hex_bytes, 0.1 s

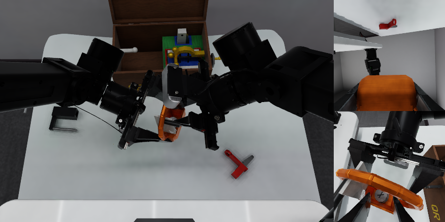R 18 501 228, -72 69 -1, -2 0 100, 31. L 10 533 226, 89 36 -27, 31 -5 95, 72. Camera 691, 0 90 43, 100 0 0

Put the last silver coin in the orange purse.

7FF8047717F78007FFA4F8008008008008008004D0
